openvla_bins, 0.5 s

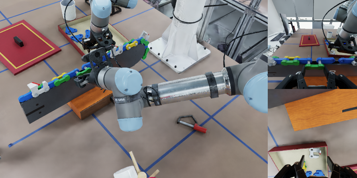R -185 -197 1268, -20 42 89, -88 31 -35, 76. L -188 -56 989, -58 -11 81, 75 -46 47, 64. Camera 904, 7 -66 -75

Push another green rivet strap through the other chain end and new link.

128 128 128 128 128 128 221 126 126 129 128 128 128 69
